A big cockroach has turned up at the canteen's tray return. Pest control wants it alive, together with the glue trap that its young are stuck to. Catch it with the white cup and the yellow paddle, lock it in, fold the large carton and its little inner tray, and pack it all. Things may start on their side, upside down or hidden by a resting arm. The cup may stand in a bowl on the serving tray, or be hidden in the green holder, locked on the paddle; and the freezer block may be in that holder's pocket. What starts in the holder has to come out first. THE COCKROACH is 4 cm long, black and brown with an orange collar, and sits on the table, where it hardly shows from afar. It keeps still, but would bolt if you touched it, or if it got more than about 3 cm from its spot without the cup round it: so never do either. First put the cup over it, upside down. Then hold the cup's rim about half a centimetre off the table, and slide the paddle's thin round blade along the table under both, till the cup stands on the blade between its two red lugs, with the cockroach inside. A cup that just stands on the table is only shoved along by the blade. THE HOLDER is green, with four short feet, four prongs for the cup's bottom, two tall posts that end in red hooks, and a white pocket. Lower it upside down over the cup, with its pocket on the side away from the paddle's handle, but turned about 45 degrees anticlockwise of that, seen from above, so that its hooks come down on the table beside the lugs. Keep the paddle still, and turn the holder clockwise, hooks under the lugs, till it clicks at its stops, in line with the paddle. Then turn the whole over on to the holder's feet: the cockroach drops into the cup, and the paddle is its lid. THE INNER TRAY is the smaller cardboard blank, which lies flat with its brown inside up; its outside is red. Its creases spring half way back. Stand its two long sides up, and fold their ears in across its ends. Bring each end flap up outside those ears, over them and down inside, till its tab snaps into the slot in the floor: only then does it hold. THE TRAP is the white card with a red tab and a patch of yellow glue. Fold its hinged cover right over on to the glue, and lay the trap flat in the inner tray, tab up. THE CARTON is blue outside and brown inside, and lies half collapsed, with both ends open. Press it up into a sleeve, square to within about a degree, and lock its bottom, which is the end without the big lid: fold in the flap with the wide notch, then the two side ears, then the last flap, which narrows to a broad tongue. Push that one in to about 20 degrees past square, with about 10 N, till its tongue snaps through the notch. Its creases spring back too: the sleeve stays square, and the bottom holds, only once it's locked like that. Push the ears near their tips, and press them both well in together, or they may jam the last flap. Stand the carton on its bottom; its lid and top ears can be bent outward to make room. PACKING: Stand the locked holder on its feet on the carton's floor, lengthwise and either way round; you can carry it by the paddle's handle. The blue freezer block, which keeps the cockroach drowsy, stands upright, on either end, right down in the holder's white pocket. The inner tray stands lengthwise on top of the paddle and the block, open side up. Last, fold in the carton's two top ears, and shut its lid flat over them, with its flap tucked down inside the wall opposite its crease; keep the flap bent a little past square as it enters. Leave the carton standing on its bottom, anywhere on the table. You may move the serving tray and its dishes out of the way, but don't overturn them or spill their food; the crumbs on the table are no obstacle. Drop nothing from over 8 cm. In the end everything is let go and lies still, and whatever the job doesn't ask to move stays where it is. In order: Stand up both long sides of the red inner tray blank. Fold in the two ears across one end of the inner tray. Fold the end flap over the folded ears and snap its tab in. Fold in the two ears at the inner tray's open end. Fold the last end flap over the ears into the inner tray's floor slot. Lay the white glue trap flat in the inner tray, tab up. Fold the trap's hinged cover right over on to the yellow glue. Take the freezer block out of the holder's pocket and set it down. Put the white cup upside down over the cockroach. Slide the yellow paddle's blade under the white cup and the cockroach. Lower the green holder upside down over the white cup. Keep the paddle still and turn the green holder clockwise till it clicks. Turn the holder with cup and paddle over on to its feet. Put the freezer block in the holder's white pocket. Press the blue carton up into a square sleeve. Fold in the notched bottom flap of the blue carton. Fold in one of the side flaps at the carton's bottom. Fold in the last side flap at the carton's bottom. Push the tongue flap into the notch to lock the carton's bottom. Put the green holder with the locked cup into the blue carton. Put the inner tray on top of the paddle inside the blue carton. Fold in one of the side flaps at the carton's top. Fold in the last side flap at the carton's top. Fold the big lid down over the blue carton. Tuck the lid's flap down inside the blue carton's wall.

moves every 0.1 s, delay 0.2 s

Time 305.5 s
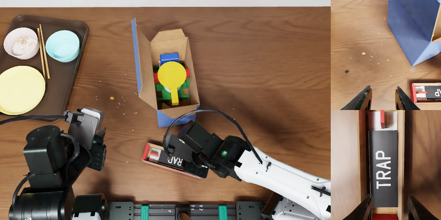C570 R511709286466593512529499596032 L458662297524565572595501468022

R499495496
R499496497
R499496497
R499496497
R499496497
R499496497
R499496497
R499497497
R499499498
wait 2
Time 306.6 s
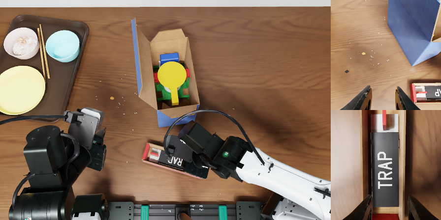C570 R511708286465593511529499596032 L458662297524565572595501468022

hold
R499501500500501500540
R498503501500501499540
R495505501500502500534
R492507501500502500517
R490512502499502500508
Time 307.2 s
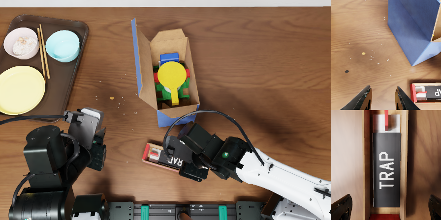C570 R511708285465593511528499596075 L458662297524565572595501468022

R489518502499502499500
R489524503499502498500
R490530503499502498500
R492533504499503498500
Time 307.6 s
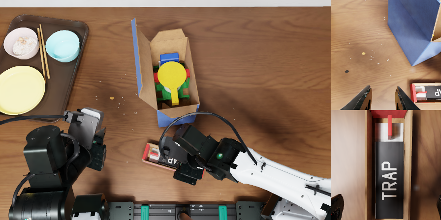C570 R506710286463592511528500596087 L458662297524565572595501468022

R493534504499502497500
R496527503499502497500
R498520503500502497500
R500512503
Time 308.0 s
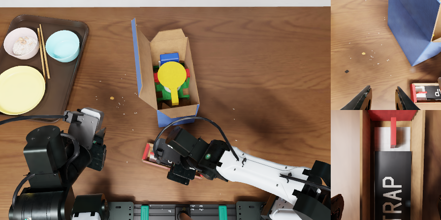C570 R503719286463592510528501596087 L458662297524565572595501468022

R500508503
R501507503
R501507503
R502507504
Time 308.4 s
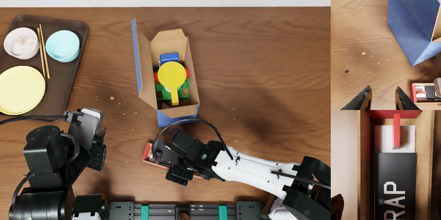C570 R502722286463593510528501596087 L458662297524565572595501468022

R502507504
R502507504
R502506504
R502506504
R502505503
R502504503
R502504503
R502504503
R501504503
R501504503
R501503503
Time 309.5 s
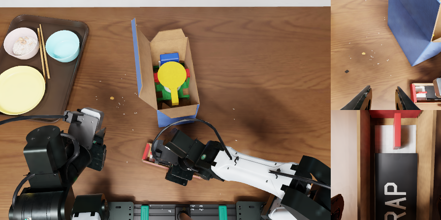C570 R502722286464593510528501596087 L458662297524565572595501468022

R501502503
R501502502
R501502502
R501502502
R500502502
R500502502
R501502502
R501502501
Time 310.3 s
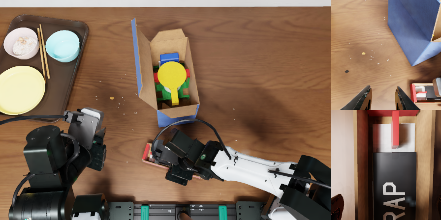C570 R502723286465593510529501596087 L458662297524565572595501468022

R500502501
R500502502500501500465
R500502501500500500465
R501502501500500500484
R501502501
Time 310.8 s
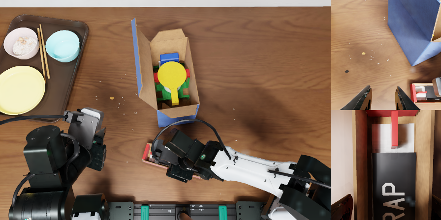C570 R502723286464593510529500596063 L458662297524565572595501468022

R501502501
R501502501
R502502501500501499506
R502502501
R501502501
R501502501
R498487503501500501500
R495472505502500502500
R495452505502501503500
R492434507504502505500
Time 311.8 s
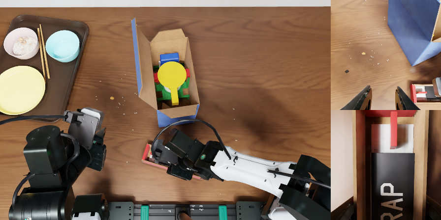C570 R503723286465593510529501596056 L458662297524565572595501468022

R490419509506504508500
R493413508506506509500
R496413506506507508500
R498414504506508508500
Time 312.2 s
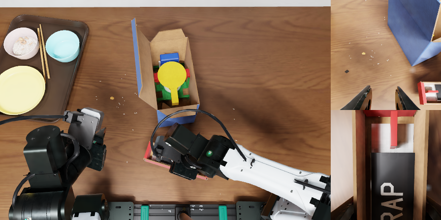C570 R505704285468594510531501595056 L458662297524565572595501468022

R499415504506508508500
R501415503506509508500
R503418514506516507500
R506423524507523507500
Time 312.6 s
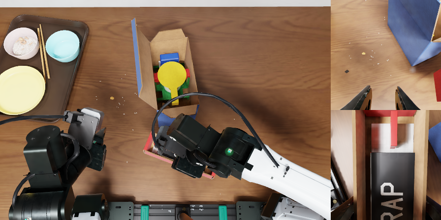C570 R506683285467593514537500593056 L458662297524565572595501468022

R507435538508534508500
R510449549509542508500
R512463561509547508500
R512468568509548508500
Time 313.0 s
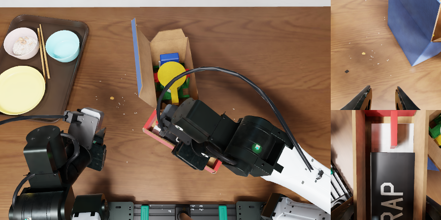C570 R507661291466590526556497583056 L458662297524565572595501468022

R510477574509544507500
R507484576508539507500
R504492577508533506500
R501494577508529506500
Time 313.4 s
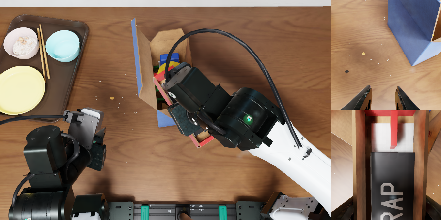C570 R508655311478586545586496550056 L458662297524565572595501468022

R498496570507524505500
R494496565507521504500
R490495550505515503500
R488494538503511502500
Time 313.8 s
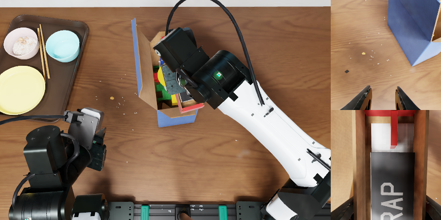C570 R506658334489584553597497524056 L458662297524565572595501468022

R494496523501507501500
R498497517501505501500
R504495510501504500500
R506491508502504501500
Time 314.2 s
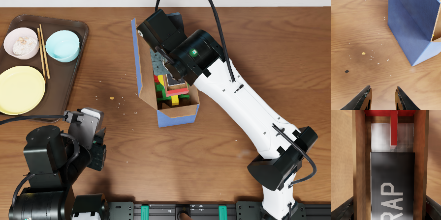C570 R499661345493584553599498516056 L458662297524565572595501468022

R507490507503503501500
R507490507503503501500
R507490507503503501500
R507490507503503501500
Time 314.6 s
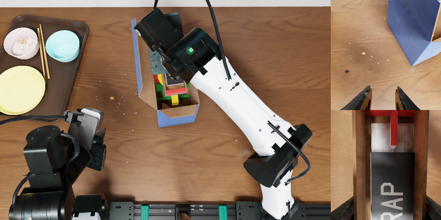C570 R499662345494585553599498515056 L458662297524565572595501468022

R507490507503503501500
R507490507503503501500
R507490507503503501500
R506490506503503501500
R504492504
R502496502
R501498501
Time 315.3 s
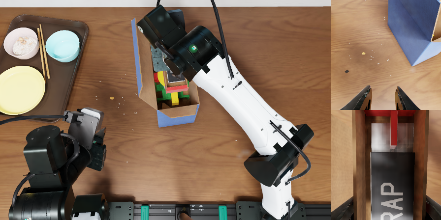C570 R500660347494584555599498513056 L458662297524565572595501468022

hold
hold
hold
hold
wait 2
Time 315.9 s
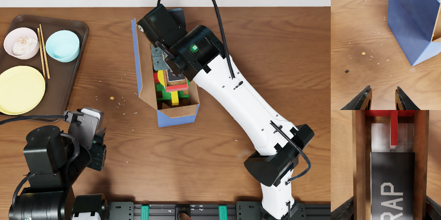C570 R501659347494583556599499513056 L458662297524565572595501468022

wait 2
R502505499
R504509498
R505517495498501499500
R507518492
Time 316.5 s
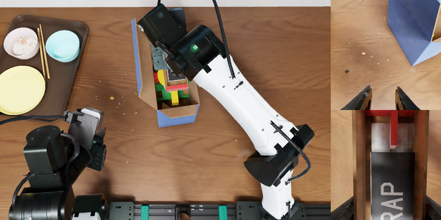C570 R501660347494583555599498512056 L458662297524565572595501468022

R503512488500500502500
R500509483501498503500
R502514487498499502500
R504522492494500500500
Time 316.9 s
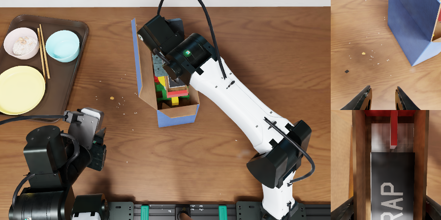C570 R502670347497585552599496511056 L458662297524565572595501468022

R500524497493500501500
R497525501491499502500
R496534503489499501500
R495539503487498501500
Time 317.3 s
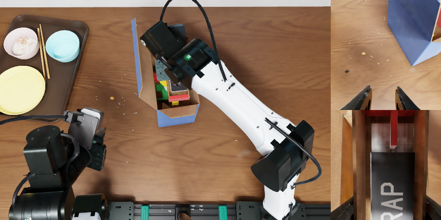C570 R503674346498587550599496510056 L458662297524565572595501468022

R494533502489498502500
R493526501491498503500
R494522498493497502500
R494521496495497502500
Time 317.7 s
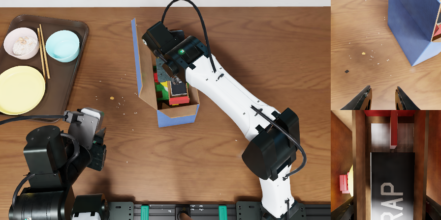C570 R504687348501592540599495509056 L458662297524565572595501468022

R494516497497497502500
R495515496498497502500
R497514495497497501500
R498512494497497501500
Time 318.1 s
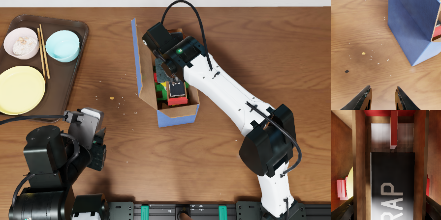C570 R503691349499592538599497509056 L458662297524565572595501468022

R498509494497497501500
R498509494497498501500
R498508494497498501500
R499508494497498500500
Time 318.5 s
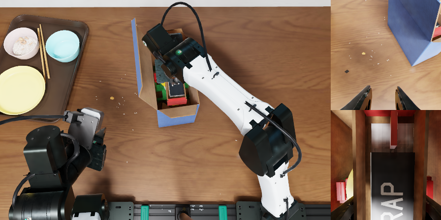C570 R502692349499592538600497510056 L458662297524565572595501468022

R499508494497498501500
R498508494497498501500
R498509494497498501500
R498509494497498501500
R499508494497498501500
R499508494497498501500
R499508494497498501500
R498508493497498500500
R498509493497497500500
R498506495497498501500
R498506494497498501500
R498506494497498501500
